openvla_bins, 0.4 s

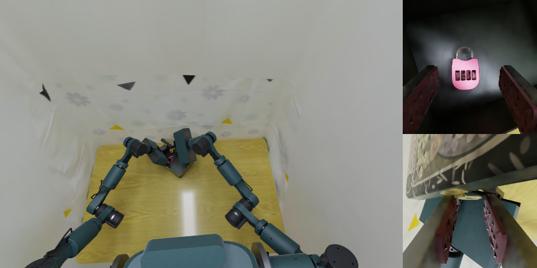R -146 82 1085, -65 24 72, 22 97 -12, 19. L -188 124 1197, 46 31 83, 58 61 -54, 44. Camera 1166, -1 -48 -88

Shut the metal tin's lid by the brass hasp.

128 128 128 128 128 128 45 87 108 99 138 124 129 131
